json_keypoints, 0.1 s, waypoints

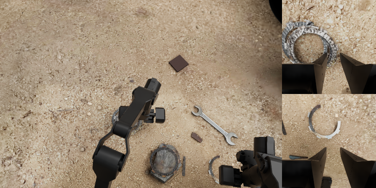R 257 -224 102, -3 0 -100, 13 -99 -1, 29. L 413 181 21, -1 7 -100, 24 -97 -7, 27. Camera 96 94 958, 42 11 -90, 26 -97 0
{"right": {"points": [261.0, -224.1, 222.3, 253.9, -199.6, 102.6, 260.3, -247.8, 102.2]}, "left": {"points": [414.0, 171.6, 140.9, 418.7, 157.7, 19.5, 407.4, 203.3, 23.0]}}

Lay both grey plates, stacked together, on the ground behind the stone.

{"right": {"points": [261.3, -224.0, 222.3, 254.1, -199.3, 102.6, 260.1, -248.2, 102.2]}, "left": {"points": [414.0, 170.6, 134.2, 418.9, 157.4, 12.7, 407.5, 203.4, 16.5]}}
